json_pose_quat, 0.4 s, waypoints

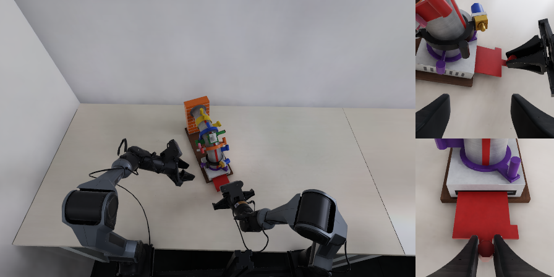R 244 -26 40, 72 28 -63, 37 -93 0, 14. L 277 127 138, 14 -73 -67, -87 -41 26, 56. Camera -117 41 929, 57 2 -82, 3 -100 0
{"right": {"position": [0.244, -0.026, 0.040], "rotation": [0.080, -0.888, -0.168, -0.420], "gripper": 0.014}, "left": {"position": [0.277, 0.127, 0.138], "rotation": [0.309, 0.798, -0.447, 0.260], "gripper": 0.056}}

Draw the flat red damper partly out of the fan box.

{"right": {"position": [0.243, -0.027, 0.041], "rotation": [0.078, -0.890, -0.166, -0.418], "gripper": 0.039}, "left": {"position": [0.278, 0.126, 0.138], "rotation": [0.308, 0.800, -0.445, 0.259]}}
